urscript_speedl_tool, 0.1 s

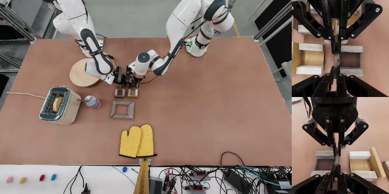R -149 875 447, 72 69 -2, -1 -1 -100, 9. L -93 877 445, -22 97 1, 2 0 100, 9. Camera 931, -1 94 35, 100 1 0

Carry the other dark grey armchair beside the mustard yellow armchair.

speedl(in_tool([0.000, 0.000, 0.000, 0.00, 0.00, 0.00]), a=5) # right
rq_move(181) # right
speedl(in_tool([0.005, 0.002, -0.017, 0.00, 0.00, 0.00]), a=5) # left
rq_move(179) # left
